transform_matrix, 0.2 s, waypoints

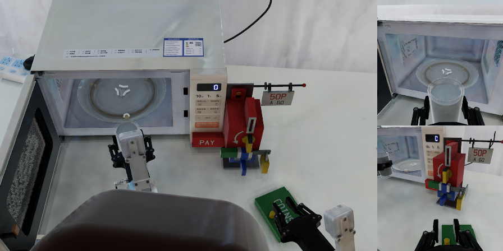R 420 -185 115, 85 50 -16, 50 -86 0, 25. L 554 163 140, 93 35 -13, 35 -94 0, 53. Camera -46 -22 939, 63 5 -78, 8 -100 0
right matrix: 0.143 0.502 0.853 0.420 0.081 -0.865 0.496 -0.185 0.986 -0.001 -0.164 0.115; gripper: 0.025
left matrix: 0.119 0.349 0.929 0.554 0.039 -0.937 0.347 0.163 0.992 -0.005 -0.125 0.140; gripper: 0.053

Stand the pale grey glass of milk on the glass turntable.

right matrix: 0.142 0.502 0.853 0.420 0.082 -0.865 0.496 -0.185 0.987 0.000 -0.164 0.115; gripper: 0.026
left matrix: 0.112 0.353 0.929 0.561 0.041 -0.936 0.351 0.166 0.993 -0.001 -0.120 0.143; gripper: 0.012
